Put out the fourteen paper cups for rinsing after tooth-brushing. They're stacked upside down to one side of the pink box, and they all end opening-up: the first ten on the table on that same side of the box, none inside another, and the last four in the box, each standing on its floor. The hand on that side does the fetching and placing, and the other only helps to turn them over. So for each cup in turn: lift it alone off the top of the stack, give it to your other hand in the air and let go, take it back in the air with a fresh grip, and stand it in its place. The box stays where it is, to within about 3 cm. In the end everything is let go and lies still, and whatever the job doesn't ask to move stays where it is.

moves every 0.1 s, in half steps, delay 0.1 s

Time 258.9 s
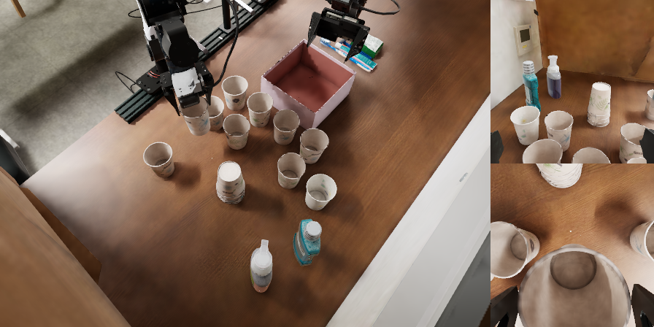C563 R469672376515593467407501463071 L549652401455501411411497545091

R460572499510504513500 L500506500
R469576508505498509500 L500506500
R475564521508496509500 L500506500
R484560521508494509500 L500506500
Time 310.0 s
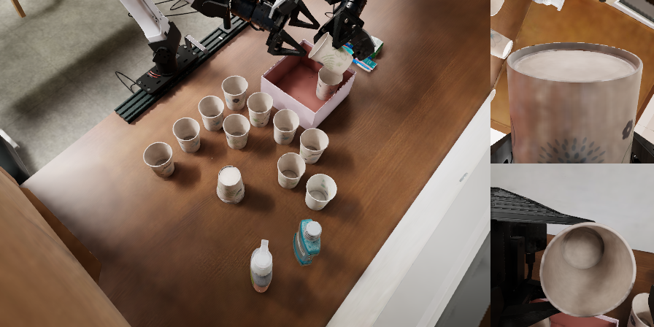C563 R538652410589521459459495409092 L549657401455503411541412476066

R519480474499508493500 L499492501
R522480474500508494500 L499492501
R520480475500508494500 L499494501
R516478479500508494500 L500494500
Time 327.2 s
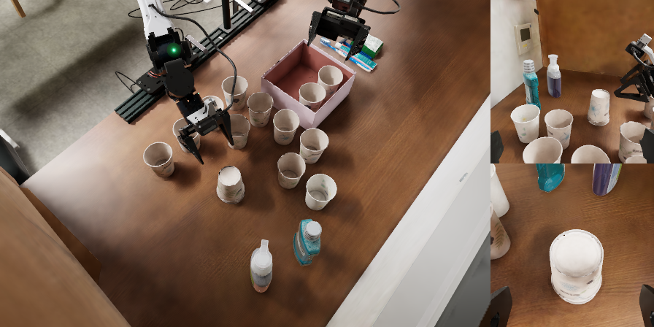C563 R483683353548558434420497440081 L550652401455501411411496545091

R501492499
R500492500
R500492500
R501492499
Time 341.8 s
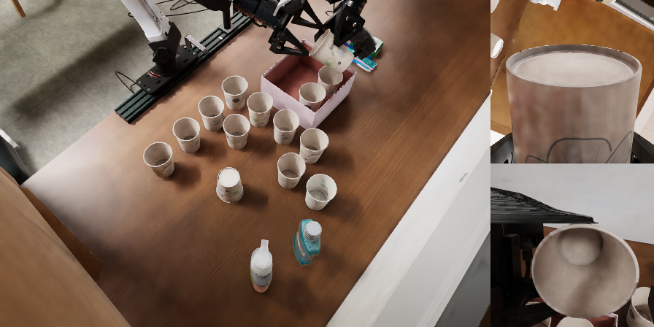C563 R539651409587528459458496409092 L549656401455502411541412477066

R520488478499506496500
R515484481499506496500
R512484483497506497500
R512482483
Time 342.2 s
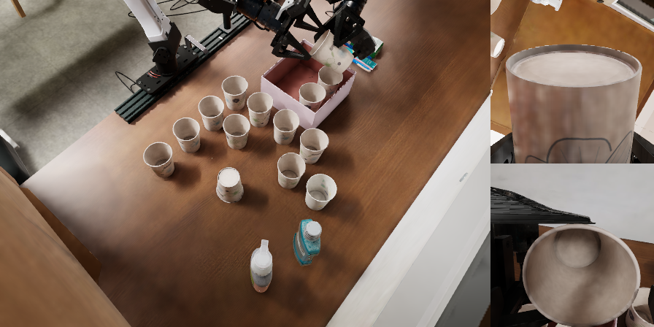C563 R541652408586528458457496410092 L549656401455503411542412476066

R512484483
R510482485
R506488486
R504492490
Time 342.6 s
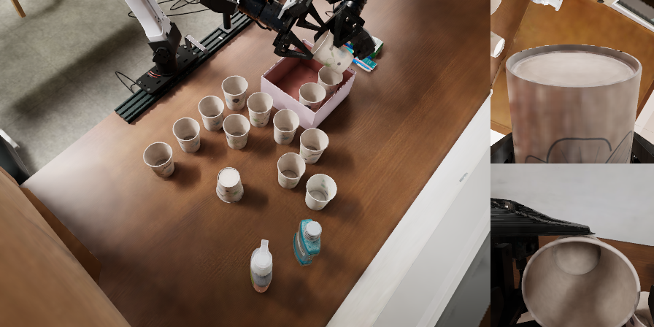C563 R542651407586527457457496410092 L549656401455503411542412476066

R502498493
R499500496
hold
hold
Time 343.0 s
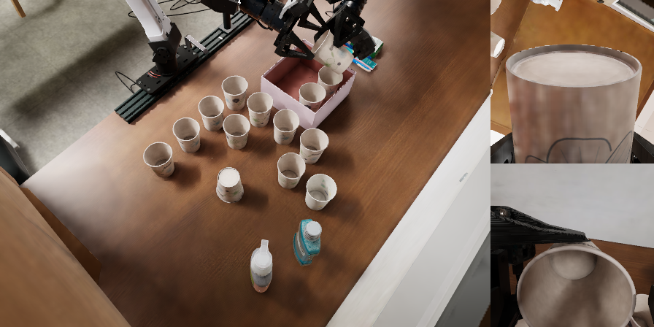C563 R542650406586527456455496411092 L549656401455503411542412476066

hold
hold
R500500500500498500495
R500500500500498500495
R501500501500498500490
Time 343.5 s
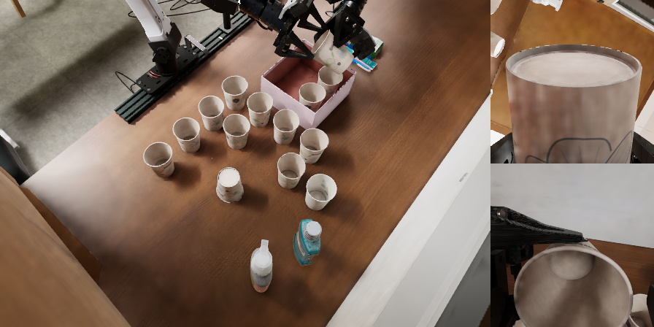C563 R542650406585527455455496411089 L549656401455503411542412476066

R501500504500498500490
R501500504500498500490
R501500504500498500490
R501500504501498499490
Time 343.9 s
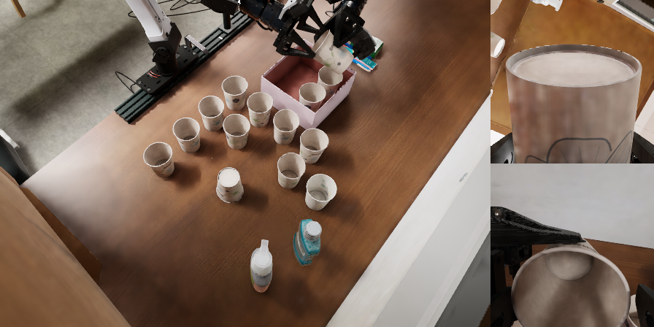C563 R542650406586527456455496411072 L549656401455503411541412476066

R499500501500500500490
R499500501500500500490
R499500501500500500495
R499500501500500500495
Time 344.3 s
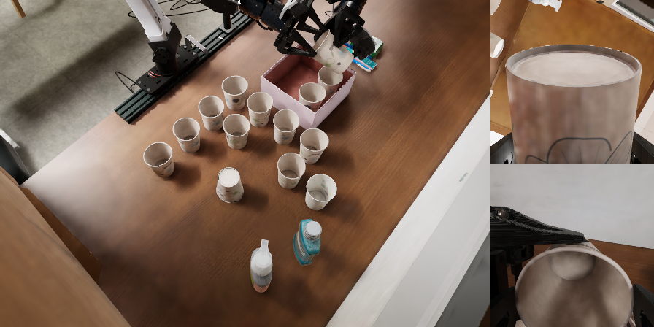C563 R542650406586527456456496411071 L549656401456503410541412477066

R500500500500500500495 L501500501500500500526
R500500500500500500505 L503500500500500500526
L516500526500500500515
L528502553
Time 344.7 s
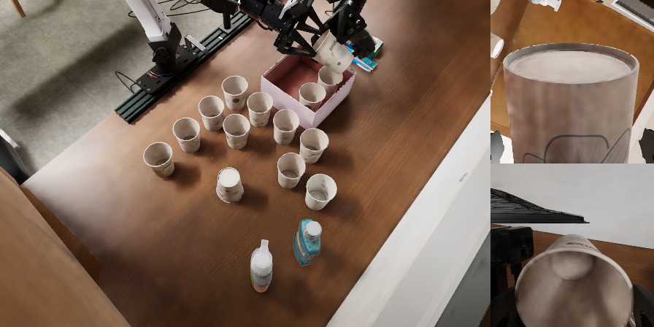C563 R542650406586527456456496411071 L549656402456503410541412477091

L530500560
L539494565
L541494569
L534496562497506500500
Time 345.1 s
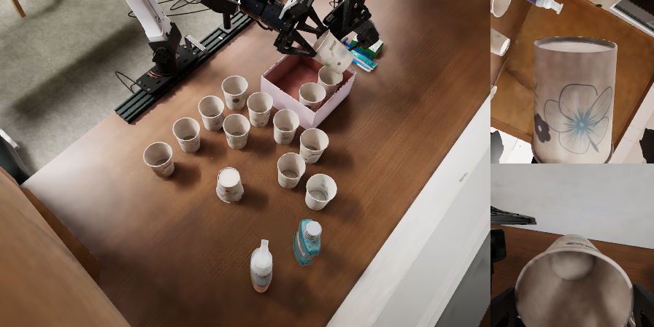C563 R542650406586527456456496411071 L555656412457503410543413477091

R500506508504498510500 L544494558497498500500
R501510518505494520500 L551494554497492500500
R505506523505492523500 L562492557500484500500
R511494529507490519500 L569488556500482500500
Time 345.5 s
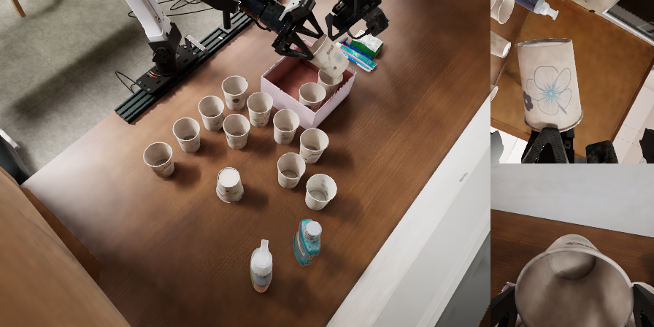C563 R541653406583536457457493410071 L562655420461503408543412479091

R511500531507488521500 L572488553500480500500
R511508531508488523500 L572492550500480500500
R512512533508486526500 L572498550501480501500
R513512534508486526500 L574498551500480503500
